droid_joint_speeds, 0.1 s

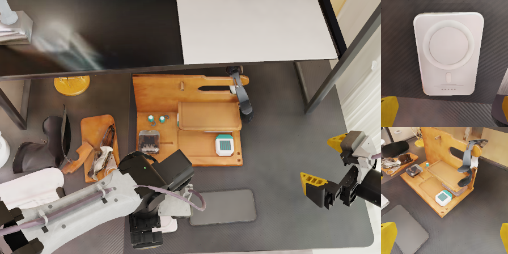R joints -46 74 61 -80 -65 -92, 242 -309 236, 64 64 -42, 71 -71 -1, 94. L joints -53 100 68 -59 0 31, 183 37 62, -1 2 -100, -99 -11 0, 93. Camera -2 0 889, 44 -8 -90, -4 -100 7

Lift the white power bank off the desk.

[0.00, 0.00, 0.00, 0.00, 0.00, 0.00, 0.00, 0.00, 0.11, -0.13, 0.27, 0.00, 0.00, 0.00]
